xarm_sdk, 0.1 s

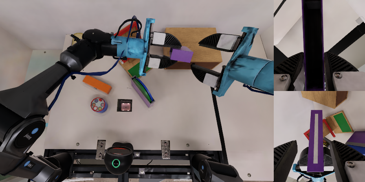R 344 -211 257, 66 45 -60, -71 12 -69, 55. L 367 -142 242, 1 -98 -18, 71 -12 69, 30. Camera 142 -26 585, 28 1 -96, 0 -100 -1
right.set_servo_cartesian([344.3, -210.5, 257.1, -130.8, 23.5, -74.6])
right.set_gripper_position(501)
left.set_servo_cartesian([366.9, -142.1, 242.4, 104.7, 44.6, 10.9])
left.set_gripper_position(272)

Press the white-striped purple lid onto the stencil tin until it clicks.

right.set_servo_cartesian([343.4, -208.9, 258.1, -130.9, 23.8, -74.4])
right.set_gripper_position(512)
left.set_servo_cartesian([365.8, -141.3, 247.5, 103.9, 44.1, 10.1])
left.set_gripper_position(165)
